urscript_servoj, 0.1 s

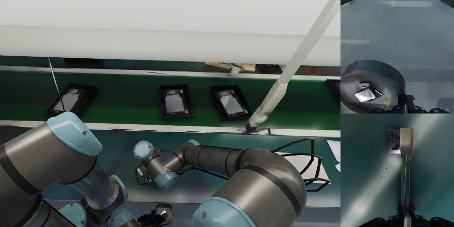R joints 129 -81 132 -140 -107 92, 284 -4 19, 17 -24 -96, 80 60 -1, 9. L joints -45 -89 158 -134 -65 -141, 77 35 -38, 56 -2 -82, -1 100 -3, 6. Camera -84 -26 935, 62 0 -78, 2 -100 2
servoj([2.2544, -1.4061, 2.2994, -2.4472, -1.8709, 1.6090]) # right
rq_move(230) # right
servoj([-0.7846, -1.5596, 2.7549, -2.3354, -1.1394, -2.4639]) # left
rq_move(237) # left

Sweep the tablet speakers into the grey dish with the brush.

servoj([2.2792, -1.5414, 2.4556, -2.4483, -1.8865, 1.6798]) # right
rq_move(255) # right
rq_move(255) # left
